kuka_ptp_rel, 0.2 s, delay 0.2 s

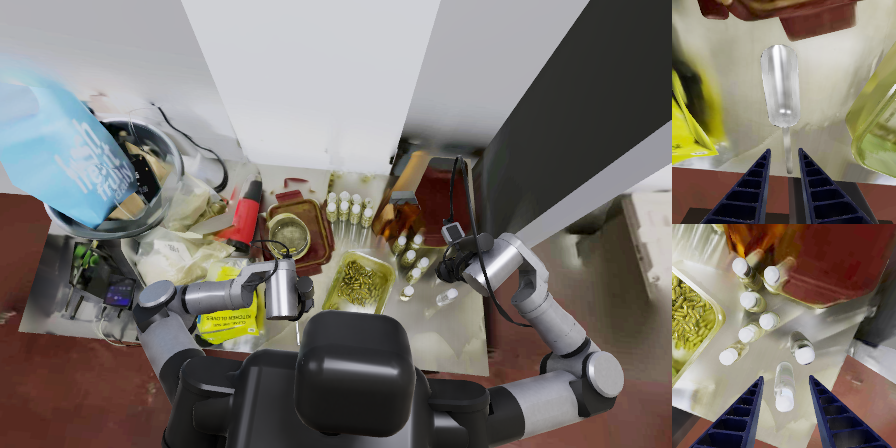R joints -32 -71 16 -124 -73 92 -67, 342 -279 192, 23 11 -97, 42 -91 0, 46. L joints -40 45 -50 -133 54 105 1, 216 124 91, 3 0 -100, 14 -99 1, 29. Camera 72 4 1293, 31 2 -95, 9 -100 1

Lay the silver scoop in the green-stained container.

R: GRIP(46.6)
L: PTP_REL {A1 -0.24, A2 0.28, A3 -0.66, A4 -0.25, A5 -0.06, A6 -0.50, A7 -0.42}
L: GRIP(29.6)
